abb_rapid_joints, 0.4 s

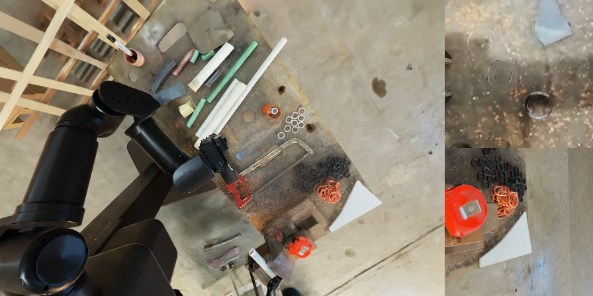R joints 21 -9 -25 -152 13 72 51, 359 -330 236, 80 22 -56, 27 -96 -1, 107. L joints 165 135 114 -123 -42 78 -72, 272 204 13, 1 -1 -100, -98 -18 -1, 26. Camera 357 362 768, -9 -25 -96, 94 -35 0
T_ROB_R: MoveAbsJ [21.4,-8.8,-24.6,-152.4,13.3,71.5,51.1], vmax, fine, tool0;
T_ROB_R: g_MoveTo 106.6;
T_ROB_L: MoveAbsJ [164.8,134.6,114.3,-123.5,-42.2,77.9,-72.2], vmax, fine, tool0;
T_ROB_L: g_MoveTo 25.5;

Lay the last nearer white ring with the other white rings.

T_ROB_L: MoveAbsJ [155.7,132.4,106.9,-125.6,-45.5,72.8,-79.5], vmax, fine, tool0;
T_ROB_L: g_MoveTo 19.6;
